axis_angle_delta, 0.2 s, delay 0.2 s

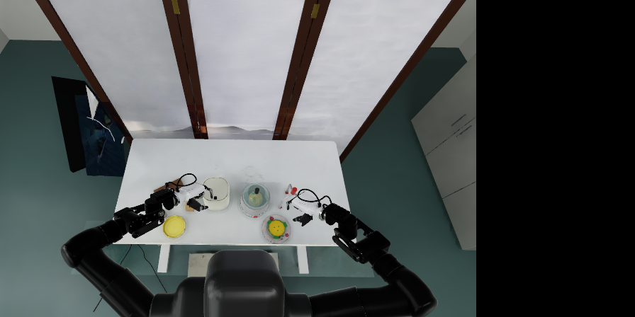R 339 -234 251, -27 58 -77, 91 42 0, 40, tips -53 122 179, -56 183 195, -58 128 143, -77 133 132, -96 140 122. L 396 99 229, -27 -67 -70, 92 -38 1, 38, tips 38 110 198, 41 182 210, 43 126 150, 65 130 145, 85 133 139. Camera 22 -6 1269, 49 -1 -87, 0 -100 1

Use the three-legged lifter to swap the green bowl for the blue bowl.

right position: 0.0 0.0 0.0; rotation: 0.27 -0.96 0.00 0.1; gripper: 4.8; thumb: 0.0 0.1 0.0; index: 0.0 -0.1 0.0
left position: -3.9 11.3 1.5; rotation: 0.88 -0.28 -0.38 4.5; gripper: 4.6; thumb: 0.0 0.0 0.0; index: 0.0 0.0 0.0; ring: 0.0 0.0 0.0
